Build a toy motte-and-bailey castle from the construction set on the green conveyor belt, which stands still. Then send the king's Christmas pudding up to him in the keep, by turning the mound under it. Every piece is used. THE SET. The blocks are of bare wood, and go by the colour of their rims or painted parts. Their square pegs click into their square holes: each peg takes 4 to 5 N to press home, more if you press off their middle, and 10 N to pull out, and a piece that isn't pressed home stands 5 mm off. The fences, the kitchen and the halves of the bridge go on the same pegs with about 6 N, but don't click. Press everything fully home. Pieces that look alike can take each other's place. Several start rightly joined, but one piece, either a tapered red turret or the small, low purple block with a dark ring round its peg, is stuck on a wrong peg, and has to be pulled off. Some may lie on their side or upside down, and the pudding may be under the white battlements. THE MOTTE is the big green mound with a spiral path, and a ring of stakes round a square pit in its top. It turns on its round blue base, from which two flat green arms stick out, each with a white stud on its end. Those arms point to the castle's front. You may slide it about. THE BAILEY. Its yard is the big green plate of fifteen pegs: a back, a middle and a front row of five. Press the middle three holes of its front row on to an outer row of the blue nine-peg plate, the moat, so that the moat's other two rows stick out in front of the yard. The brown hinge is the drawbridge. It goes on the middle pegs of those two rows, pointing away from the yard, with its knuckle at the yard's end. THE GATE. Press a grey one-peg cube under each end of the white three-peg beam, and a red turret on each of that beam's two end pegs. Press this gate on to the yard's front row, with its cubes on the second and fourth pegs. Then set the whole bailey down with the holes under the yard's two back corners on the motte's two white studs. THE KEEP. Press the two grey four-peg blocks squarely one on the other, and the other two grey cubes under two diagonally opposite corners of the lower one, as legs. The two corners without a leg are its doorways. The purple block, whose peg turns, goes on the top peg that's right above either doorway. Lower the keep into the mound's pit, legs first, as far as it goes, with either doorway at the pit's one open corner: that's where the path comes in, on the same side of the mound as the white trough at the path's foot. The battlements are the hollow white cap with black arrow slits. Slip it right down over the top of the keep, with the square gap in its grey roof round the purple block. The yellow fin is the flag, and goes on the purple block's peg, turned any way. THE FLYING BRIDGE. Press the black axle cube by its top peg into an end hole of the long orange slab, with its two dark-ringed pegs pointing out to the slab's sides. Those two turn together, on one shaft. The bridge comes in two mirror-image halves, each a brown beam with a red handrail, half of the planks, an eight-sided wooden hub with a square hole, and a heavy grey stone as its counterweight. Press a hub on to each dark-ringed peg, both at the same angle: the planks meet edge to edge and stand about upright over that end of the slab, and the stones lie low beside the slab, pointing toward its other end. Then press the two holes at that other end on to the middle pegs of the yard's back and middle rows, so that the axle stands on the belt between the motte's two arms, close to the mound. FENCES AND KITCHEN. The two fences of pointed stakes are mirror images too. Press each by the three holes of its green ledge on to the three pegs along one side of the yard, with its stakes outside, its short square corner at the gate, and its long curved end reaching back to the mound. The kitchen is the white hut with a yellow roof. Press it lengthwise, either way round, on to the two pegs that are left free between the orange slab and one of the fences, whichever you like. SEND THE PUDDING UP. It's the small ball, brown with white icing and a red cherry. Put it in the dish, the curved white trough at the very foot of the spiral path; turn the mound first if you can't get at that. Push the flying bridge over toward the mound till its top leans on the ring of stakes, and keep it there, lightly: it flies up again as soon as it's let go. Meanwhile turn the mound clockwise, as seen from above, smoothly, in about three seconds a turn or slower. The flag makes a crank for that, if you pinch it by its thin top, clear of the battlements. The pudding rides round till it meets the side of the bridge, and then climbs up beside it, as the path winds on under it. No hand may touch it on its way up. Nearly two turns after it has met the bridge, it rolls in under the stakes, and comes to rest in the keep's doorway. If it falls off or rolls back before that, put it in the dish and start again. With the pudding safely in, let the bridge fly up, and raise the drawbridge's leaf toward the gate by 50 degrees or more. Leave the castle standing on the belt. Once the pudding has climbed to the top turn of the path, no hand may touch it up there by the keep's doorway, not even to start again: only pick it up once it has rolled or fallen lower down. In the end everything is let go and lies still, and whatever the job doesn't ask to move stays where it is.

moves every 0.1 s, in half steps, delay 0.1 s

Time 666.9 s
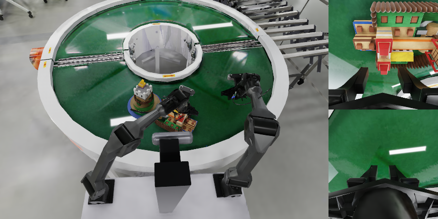C555 R595697407504595531400506495023 L522697386520591536413500549053

L498510500
L485498475490492497494
L473486450484486493494
L471482446482484493500
L467498440480480495500
L464522432474480501500
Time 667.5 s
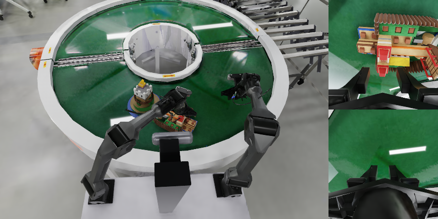C555 R595697407504595531400506495023 L517693379521593531410506542048

L462538430472480504500
L462548432472480506500
L458556429471480508500
L456562429469480510500
L458568433471482514500
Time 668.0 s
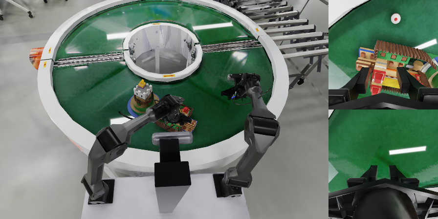C555 R595697407504595531400506495023 L508700365514597518405508529048

L460574438471484516500
L461574442473484516500
L469562454477488515500
L480560467483492511500
L485558475485494509500
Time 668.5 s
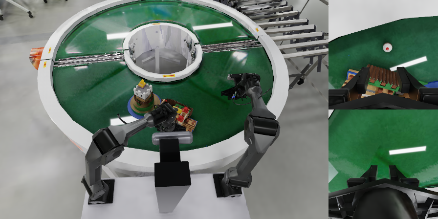C555 R595697407504595531400506495023 L502709356506599508402504521048

L487560479487494509500
L487558479487496509500
L489558479487496511500
L489556479485496511500
L487554481485496511500
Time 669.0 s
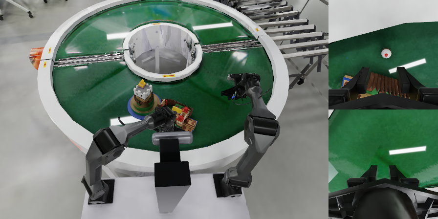C555 R595697407504595531400506495023 L502714355505600507402504519048

L485552481487496511500
L485552481487496509500
L485550481487496509500
L487544481487496509500
L487538481487496509500
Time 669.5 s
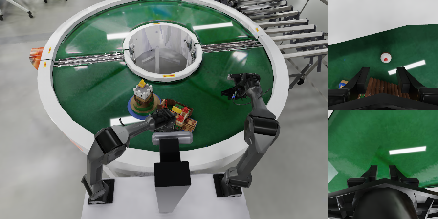C555 R595697407504595531400506495023 L501717355504600506402503519048

L487536483487496509500
L487534483487496509500
L487534483487496509500
L487534483487496509500
L487534483489496509500
L487532483489496509500
L487532483489496509500
L485532483487498511500
L485532483487498511500
L485532483489498511500
L487530483489498509500
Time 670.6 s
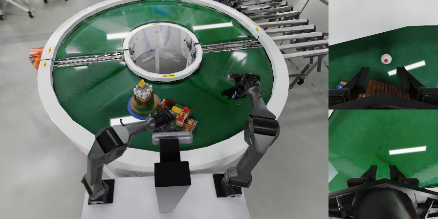C555 R595697407504595531400506495023 L501718354504600505402503518048

L487530483489498509500
L485530483489498509500
L487530483489498509500
L485530483489498509500
L480540471483494513500
L474550460477490517500
L476548463477490517500
L478542467481492515500
L485526483489498509500
L492512498498504506500
